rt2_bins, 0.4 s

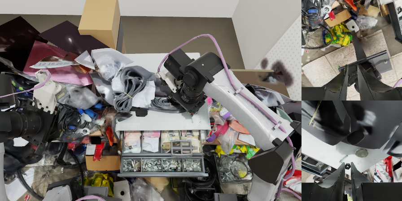R 283 -85 1338, 13 1 -99, 72 -69 8, 8. L 160 322 1423, 43 -20 -88, -37 -93 3, 14. Camera -8 46 1953, 47 2 -88, 5 -100 1

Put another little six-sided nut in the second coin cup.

0 129 127 128 128 128 128 251 128 128 128 128 128 128 216
